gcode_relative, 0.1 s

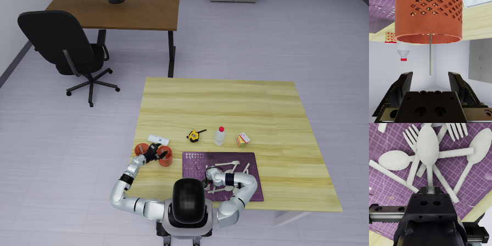R 228 -114 22, 5 -6 -100, -78 -63 0, 10. L 347 171 160, 71 -63 -32, 66 75 -1, 55. Camera -184 20 1184, 57 4 -82, 9 -100 1

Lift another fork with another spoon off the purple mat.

T1 G91 G1 X0.0 Y0.2 Z6.5 A0.0 B0.0 C0.0 S0.0
T2 G91 G1 X0.0 Y0.0 Z0.0 A0.0 B0.0 C0.0 S56.1
